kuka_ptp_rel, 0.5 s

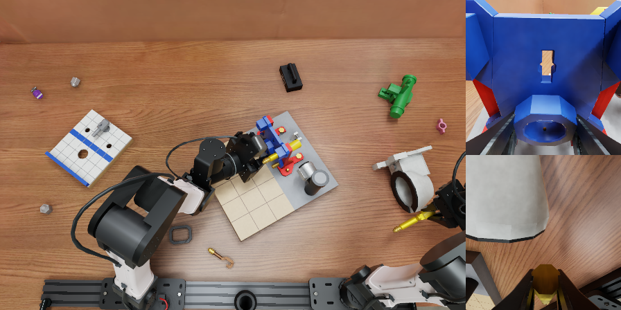R joints -53 96 69 -75 -11 5, 175 -424 113, 3 26 -96, -86 -49 -16, 20. L joints -30 110 36 57 29 9, 342 -52 99, 47 -84 -26, -88 -48 -1, 44. Camera 25 33 888, 36 0 -93, 0 -100 0

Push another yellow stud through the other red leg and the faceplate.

R: PTP_REL {A1 8.74, A2 -1.41, A3 2.05, A4 1.06, A5 -4.94, A6 8.91}
R: GRIP(0.0)
L: PTP_REL {A1 -0.04, A2 0.11, A3 -0.01, A4 0.12, A5 -0.04, A6 -0.01}
L: GRIP(0.0)
